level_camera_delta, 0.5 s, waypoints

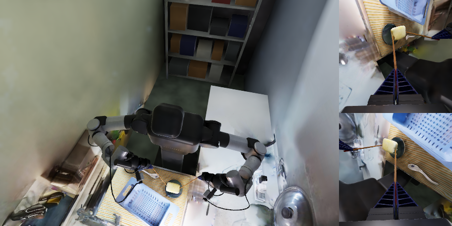R -117 1143 424, 62 78 3, -78 62 -10, 6. L 188 1137 356, -58 75 30, -68 -66 32, 7. Camera 1373, 0 79 61, 100 0 0

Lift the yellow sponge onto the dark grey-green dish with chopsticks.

R506530504500500499494 L505531506501500499493
